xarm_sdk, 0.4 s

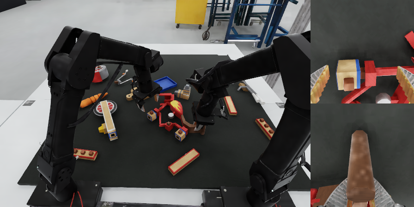R 260 -142 55, 5 15 -99, -100 -3 -5, 14. L 369 53 78, 11 -11 -99, 71 -68 16, 74. Camera -195 -3 566, 75 4 -66, 4 -100 -1
right.set_servo_cartesian([259.9, -141.7, 55.0, -176.9, 8.8, -87.7])
right.set_gripper_position(135)
left.set_servo_cartesian([368.6, 53.1, 77.7, 171.0, 0.5, 46.2])
left.set_gripper_position(700)

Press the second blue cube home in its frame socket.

right.set_gripper_position(0)
left.set_servo_cartesian([357.6, 53.6, 67.3, 172.1, 1.3, 46.8])
left.set_gripper_position(701)
